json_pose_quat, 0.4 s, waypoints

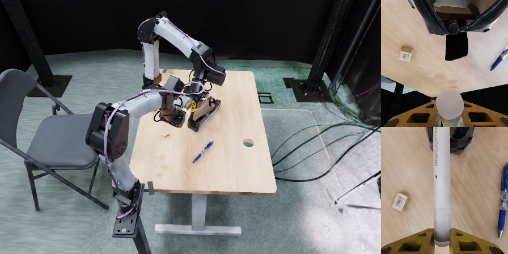R 160 4 145, 20 37 -91, 88 -48 0, 11. L 211 96 137, -25 -44 -86, 87 -48 -1, 12. Camera 241 -775 953, -2 68 -73, 100 4 0
{"right": {"position": [0.160, 0.004, 0.145], "rotation": [0.111, -0.840, -0.497, -0.186], "gripper": 0.011}, "left": {"position": [0.211, 0.096, 0.137], "rotation": [0.130, 0.831, 0.491, -0.226], "gripper": 0.012}}

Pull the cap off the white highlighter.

{"right": {"position": [0.147, -0.022, 0.137], "rotation": [0.085, -0.849, -0.502, -0.142], "gripper": 0.000}, "left": {"position": [0.225, 0.121, 0.126], "rotation": [0.093, 0.838, 0.511, -0.165], "gripper": 0.000}}
